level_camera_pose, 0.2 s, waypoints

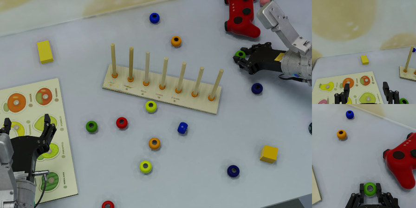R 214 823 498, -57 64 51, 67 0 75, 25. L -255 718 278, -10 25 96, 99 0 10, 70. Camera 842, 0 91 41, 100 0 0
R553706374443564551567500575025 L436680319490525596599500510070

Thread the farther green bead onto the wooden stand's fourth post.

R553703374443565551567500574018
